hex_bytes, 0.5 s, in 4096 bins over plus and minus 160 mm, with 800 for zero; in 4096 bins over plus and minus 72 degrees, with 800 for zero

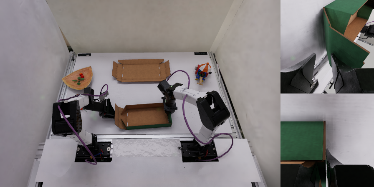R 170 934 402, 1 100 6, 100 -1 7, 8. L -173 904 378, 80 60 8, 60 -80 2, 35. Camera 937, -1 86 51, 100 1 0

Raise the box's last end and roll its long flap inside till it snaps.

7FB8017FF8027FD7FFFFF7F2901875818809804389
